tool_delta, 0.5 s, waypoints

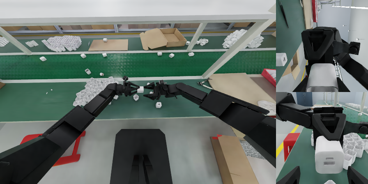R 44 442 262, -100 2 0, 0 -1 100, 59. L -2 431 275, 100 -1 2, -1 -100 -2, 34. Base. Camera 593, 0 86 50, 100 1 0

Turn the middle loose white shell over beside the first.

R499500512499499500494 L491492498501499498494 B500500500
